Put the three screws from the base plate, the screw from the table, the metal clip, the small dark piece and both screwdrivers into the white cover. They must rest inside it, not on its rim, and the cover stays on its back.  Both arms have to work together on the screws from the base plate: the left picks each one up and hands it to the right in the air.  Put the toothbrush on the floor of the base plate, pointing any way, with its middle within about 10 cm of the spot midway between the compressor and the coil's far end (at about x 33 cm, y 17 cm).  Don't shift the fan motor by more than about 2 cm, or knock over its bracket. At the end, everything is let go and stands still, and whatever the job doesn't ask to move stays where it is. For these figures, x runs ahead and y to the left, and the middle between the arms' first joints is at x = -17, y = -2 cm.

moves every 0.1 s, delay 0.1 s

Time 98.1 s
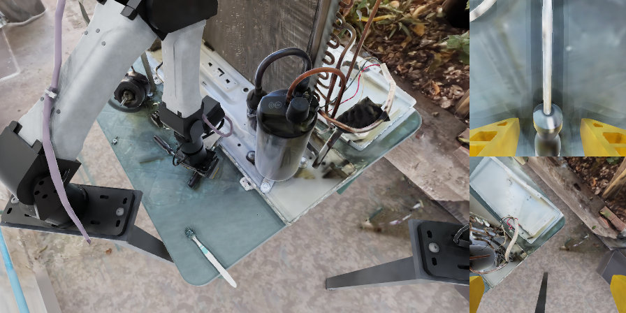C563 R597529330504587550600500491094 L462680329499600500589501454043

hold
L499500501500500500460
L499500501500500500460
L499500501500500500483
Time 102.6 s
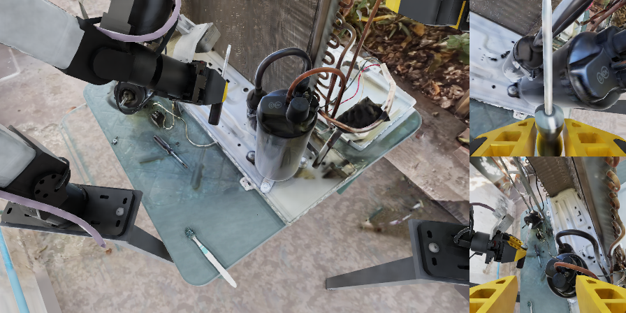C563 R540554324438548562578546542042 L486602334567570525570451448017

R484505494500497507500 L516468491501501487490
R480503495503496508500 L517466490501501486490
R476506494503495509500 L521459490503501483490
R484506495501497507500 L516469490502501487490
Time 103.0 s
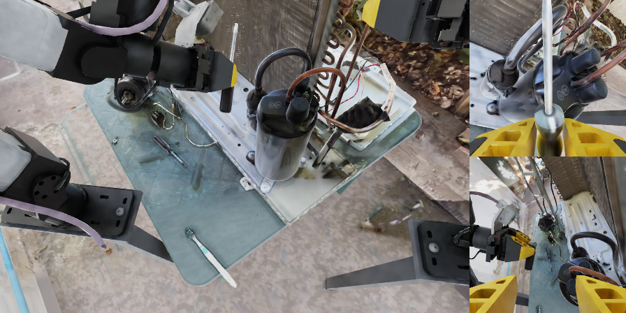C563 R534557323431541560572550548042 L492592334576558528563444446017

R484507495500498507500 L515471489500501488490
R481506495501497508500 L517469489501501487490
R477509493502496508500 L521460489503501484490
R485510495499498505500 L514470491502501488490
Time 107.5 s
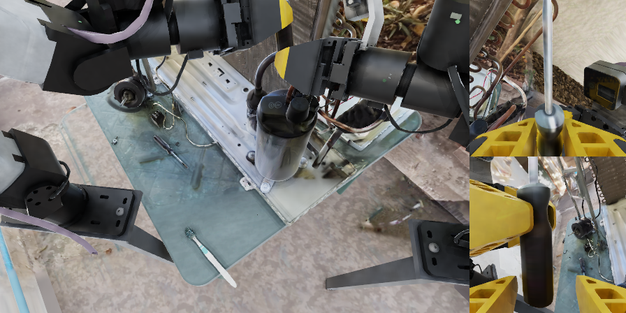C563 R510570321417522552554557561042 L511561329593518531535429438017

R495488506
R495487506
R496487506
R496487506
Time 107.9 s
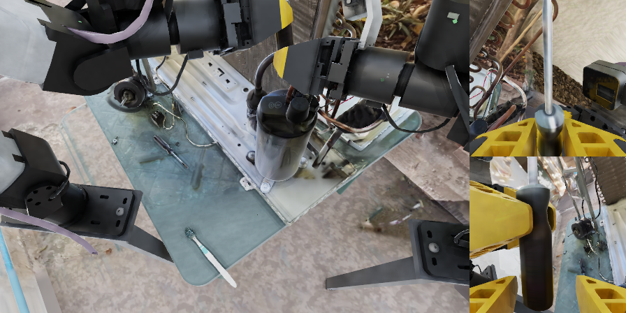C563 R510569322418522552554557562042 L511561329593518531535429438017

R497491504
R498496503
R499499501500500500460
R500500501499500500460
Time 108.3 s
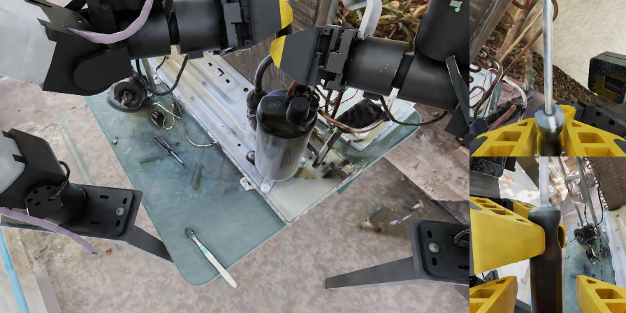C563 R509567323417519553553557562031 L511561329593518531535429438017

R500500500500500500479
R500500500500499500479
R500500500499499500479
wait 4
L499501500500500501514
L499501500500500501511
L500501500500501501509
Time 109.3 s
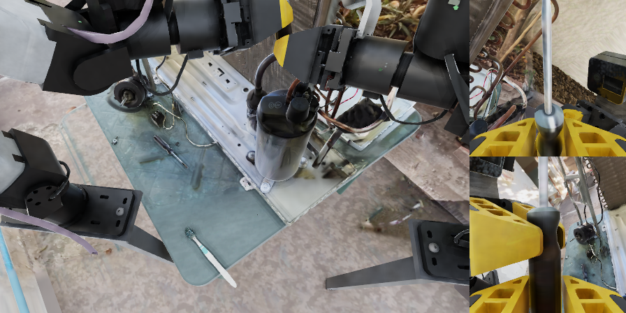C563 R509567323417520553554558562021 L511561329593518532535429439029

hold
hold
hold
R510496494 L489499497
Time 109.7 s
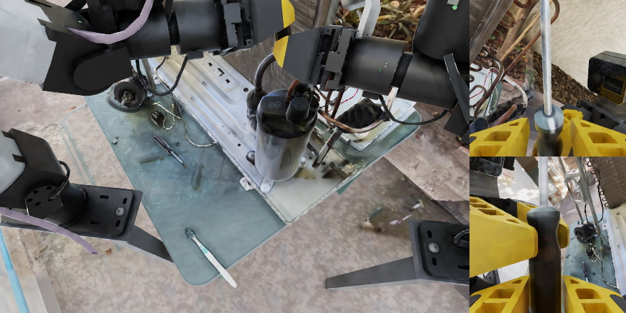C563 R509567323417520552553558562021 L511561329593519532535429439029

R520494488 L478498494
R533488488502501498490 L475504493503503502500
R540490488502501495490 L476517495503506505500
R542493489502501493490 L479528495503509509500
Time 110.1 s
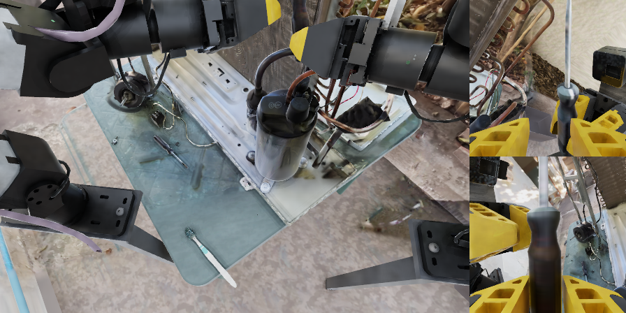C563 R516563321418522553555558560021 L505559327593518532535431437029

R528496491504499495490 L485525493502508508500
R526493495505498494490 L489524493505510507514
R531495498503498491490 L490527494506511507514
R537487501505499490490 L488536496505512510507
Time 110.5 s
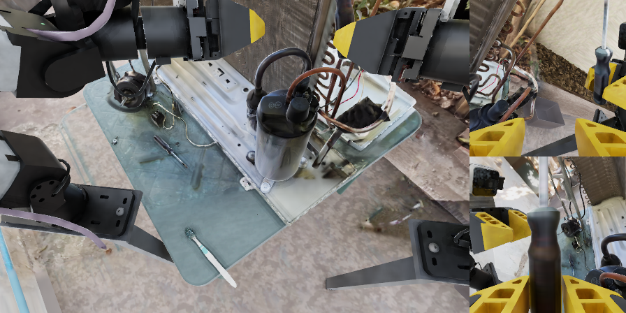C563 R528562320422529555561556556021 L501565327594524526535436432038

R523478500509496494490 L491532495503511509500
R523481500509495493490 L491531494504511509500
R529489501507496491490 L490531495505512509500
R536491504507497489490 L488535497505513510500
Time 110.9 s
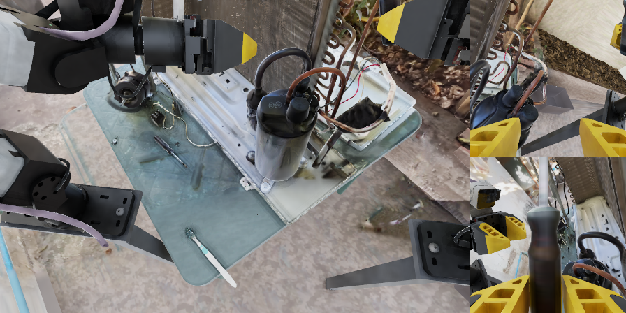C563 R540558321426535558567551554021 L498573327593531519535442426042

R524490502508495491490 L491526497505511507500
R523494504509494490490 L492521497506511506500
R527500506507495489490 L492521498507512506500
R535504509506496487490 L491525501507512507500
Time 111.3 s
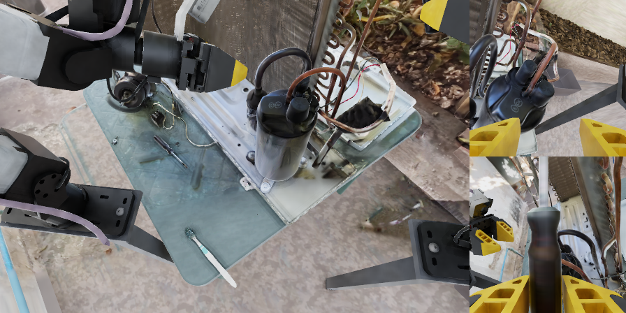C563 R551557323431541560572544553021 L494583327591540511533447422042

R524501507507495489490 L495515503507511504500
R523504509508493489490 L495513503508511504500
R525510510506493489490 L493515504508512505500
R532514513505493488490 L491521504509512506500
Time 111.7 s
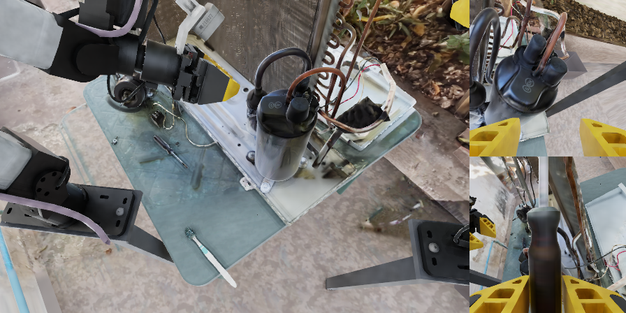C563 R563559327437549560577536552021 L491591327587549503530454416042

R522512509505493491490 L494515504508510504500
R520514511505493491490 L494514504508511504500
R521516512505493490490 L493516505508512505500
R526522515502494490490 L491520506508512505500
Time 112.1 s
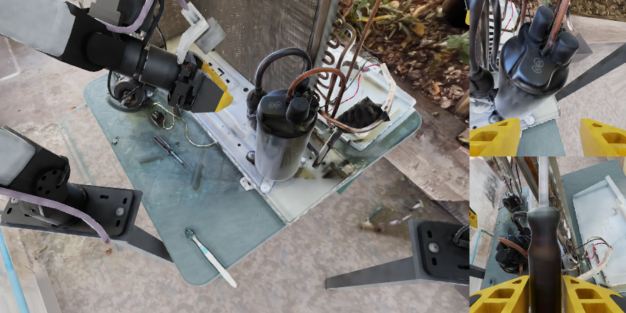C563 R571565331439554557578531554021 L488596327583556499525460412042

R519519510502495492490 L493515505507510503500
R518522511502496492490 L493515506508510504500
R519525513501496491490 L491517506508511505500
R523532517500497490490 L489522507508511507500
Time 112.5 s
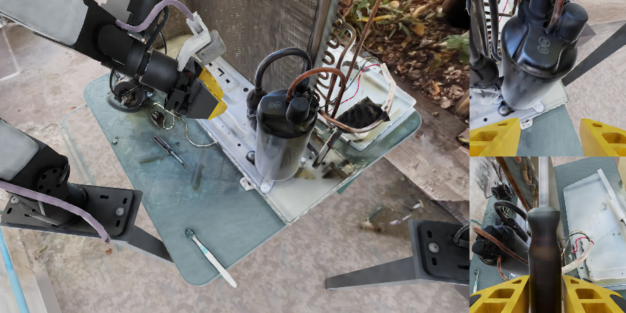C563 R578573336441559555578526556021 L485603328578562492517467407042

R518525512500497492490 L491519507507509505500
R517526511500497492490 L490519508507509506500
R518528514500497492490 L488520508507509507500
R520535517499498492490 L487524508508510508500
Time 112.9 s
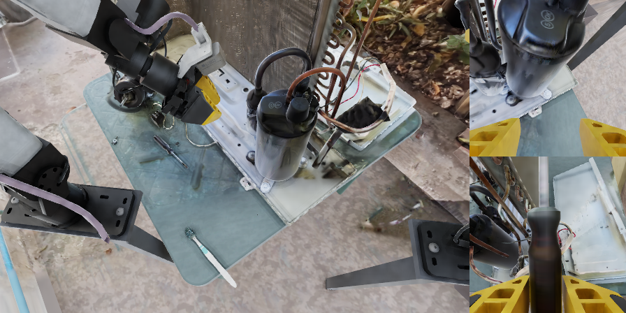C563 R583581340444564553579522557021 L483608328573567489511472404042

R514529510499498494490 L489519506506508506500
R513529510499498493490 L488520506506508507500
R514531513499498493490 L487521507506509508500
R516538516498498492490 L485525508506510509500
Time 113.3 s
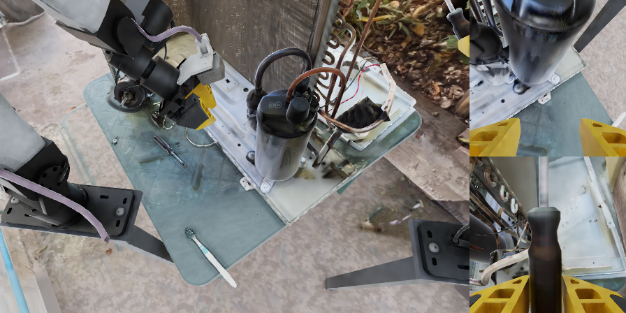C563 R589591346449569552580516558021 L479614330566574486502480402042

R510531509497498494490 L487520506505508507500
R509531509498498494490 L485522506505508507500
R509533513499497493490 L483526507505508508500
R510540516497497492490 L479531508505509509500
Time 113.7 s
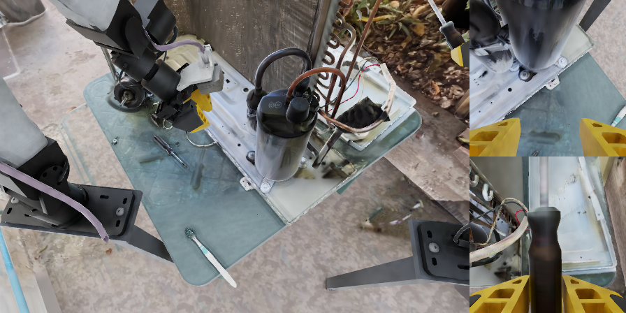C563 R593600350453572551581512558021 L476619332559579485496485401042

R505533509496497494490 L483525505504508508500
R501533510497497493490 L482524506505508508500
R501534514498497492490 L481525507505509508500
R501541516496496491490 L478530507505510509500
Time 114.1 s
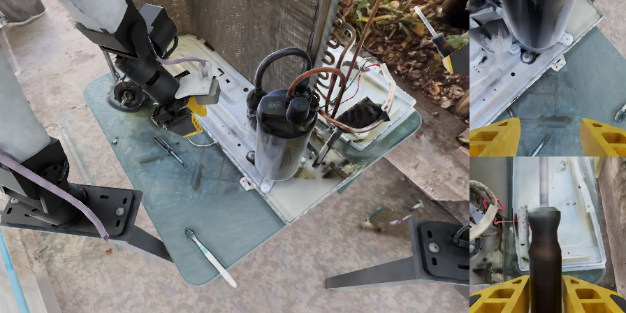C563 R597610356458576549581507558021 L471627333551585485488490401042

R499535508495497494490 L482524506504508507500
R497535508496497493490 L482523507504508508500
R496537512497497492490 L481524510506508508500
R494543515495496492490 L477528510506509509500
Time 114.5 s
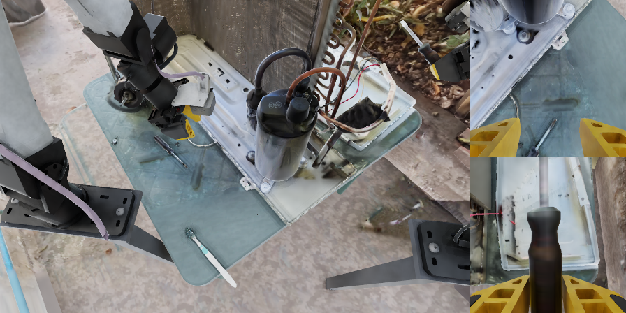C563 R598621361463581546581503559021 L466633335543589484479493402042

R494536507494497494490 L481523505504507508500
R493535507494497495490 L480523506504508508500
R491536512495497495490 L479523508505509508500
R487542515494496495490 L476527510505510510500
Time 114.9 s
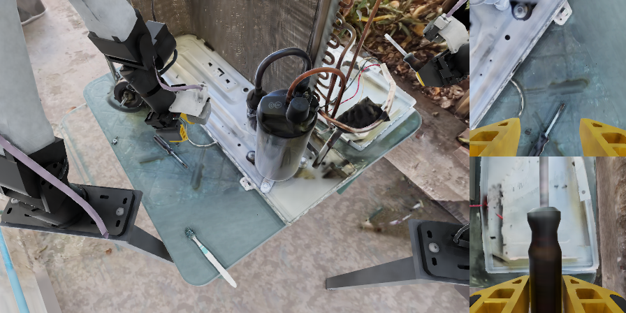C563 R597632367468585542578499562021 L460640338533593487470497405042

R487535506494497496490 L479522505503508508500
R485534505493497496490 L479522506504508508500
R483535509493497496490 L477522507505508509500
R478540512492497496490 L474525508505509510500
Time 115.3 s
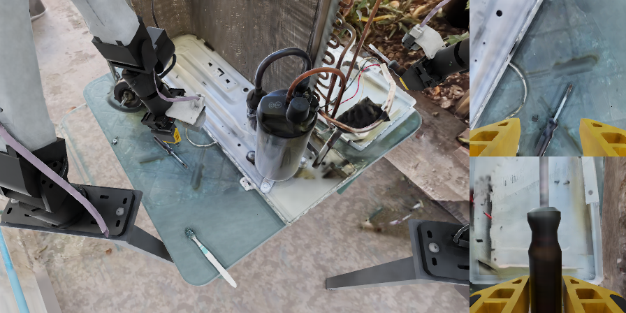C563 R594641372470588537576499565021 L455645341525596489463499407042

R480534502492498497490 L478521504503507508500
R478534499492498497490 L477521504503508509500
R476534502492498496490 L476521505503509509500
R471537506492497496490 L473524507504509511500
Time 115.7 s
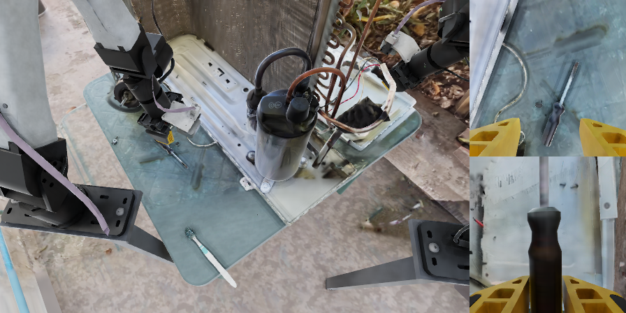C563 R588650377472590532574499567021 L450650344516598492455501411042

R475531499492498497490 L478520503503507509500
R480536495492499497490 L478522502502507509500
R486538495493500497490 L479524501502507508500
R486541495494500497490 L478526501502506508500
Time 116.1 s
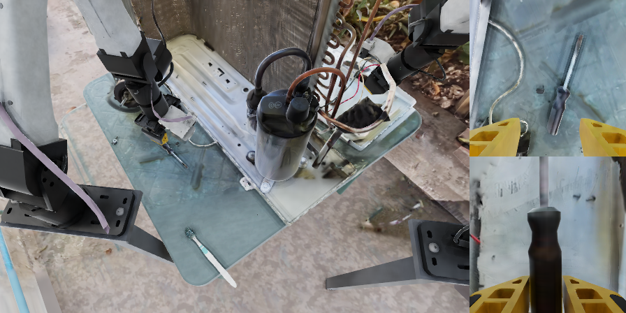C563 R581658381474593528572499570021 L445656347508600497447502415042

R485539491493499498490 L480523498501505507500
R488528490494499498490 L485516497500504505500
R493523490496499499490 L488516496499502504500
R496521491497500499490 L489518497
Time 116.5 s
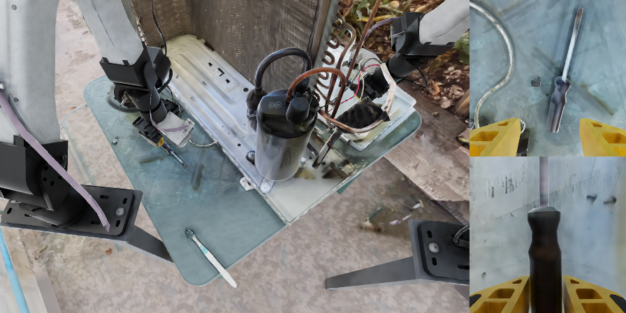C563 R578667382476594524571500570021 L441661348502600500442501419042

R496524490497500499490 L489519496
R496524489497500499490 L490518494498499501500
R496522489497500500490 L491516494
R495519490 L492514494
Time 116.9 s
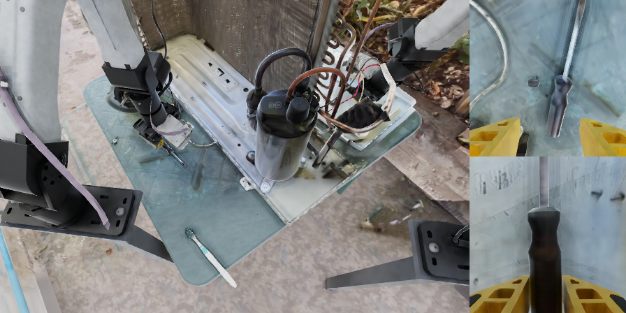C563 R578671381476594524571500570021 L439665349501600500441501419042

R495514491 L493511493497498501500
R495511491 L494509493498498501500
R495510492 L495508493
R495510491 L494507491497498501500
